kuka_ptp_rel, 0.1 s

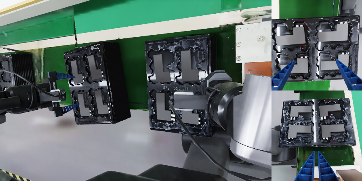R joints -38 -59 51 -138 117 -67 78, 217 -40 175, 0 50 -87, 100 -1 0, 7. L joints 60 152 -22 -96 41 -46 84, 212 478 170, 2 -27 -96, -100 -9 0, 101. Camera 304 -195 781, -12 53 -84, -6 -85 -53

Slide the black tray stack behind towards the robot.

R: GRIP(5.7)
L: PTP_REL {A1 0.62, A2 -0.04, A3 -0.04, A4 0.94, A5 -0.10, A6 -0.24, A7 -0.48}
